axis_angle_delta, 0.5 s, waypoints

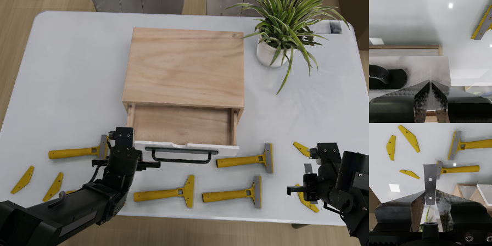R 312 -320 234, 39 1 -92, -2 100 0, 17. L 411 137 167, 70 -2 -71, 4 100 1, 3. Camera 154 -14 969, 39 1 -92, 1 -100 -1

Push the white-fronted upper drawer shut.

right position: 0.0 0.0 0.0; rotation: 0.37 0.93 -0.04 0.8; gripper: 0.1
left position: 8.0 -0.4 0.5; rotation: -0.28 -0.79 -0.55 0.9; gripper: 0.3
